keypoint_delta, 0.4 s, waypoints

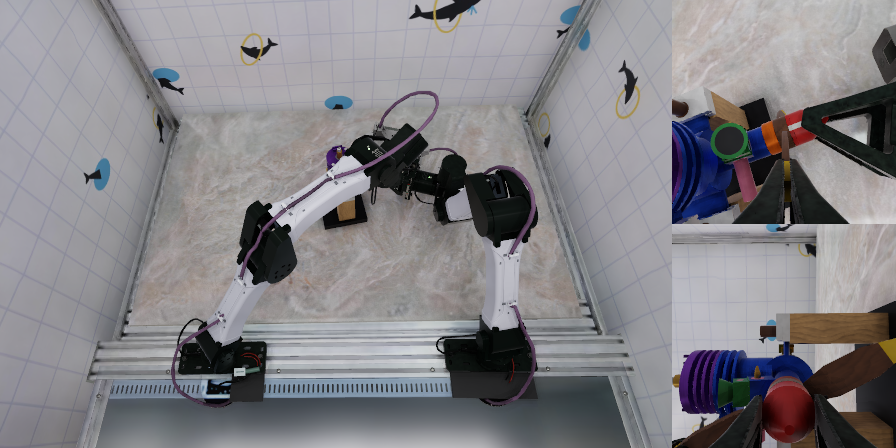R 82 830 619, -95 -1 30, -1 100 0, 27. L 61 764 582, -4 76 65, 98 16 -13, 3. Camera 945, -4 87 49, 100 4 0

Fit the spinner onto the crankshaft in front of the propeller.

R498489501499531506502514490 L502506492493492510502492509
